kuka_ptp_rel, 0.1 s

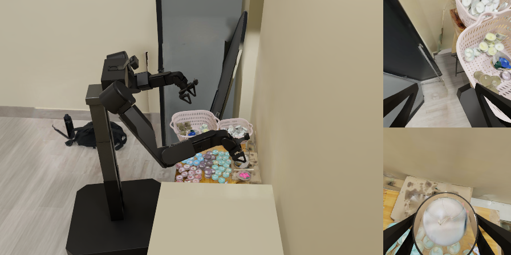R joints -39 22 33 -68 -34 -22 55, 619 -264 111, 64 -4 -77, -5 -100 1, 83. L joints 12 -43 -9 103 48 -9 -71, 438 301 161, 51 -26 -82, -45 -89 0, 99. Camera 133 -1609 1255, 13 82 -56, 99 -16 0

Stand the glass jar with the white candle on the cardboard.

R: PTP_REL {A1 -0.65, A2 -1.56, A3 0.77, A4 0.84, A5 0.87, A6 -1.01, A7 -0.02}
R: GRIP(72.0)
L: GRIP(98.8)
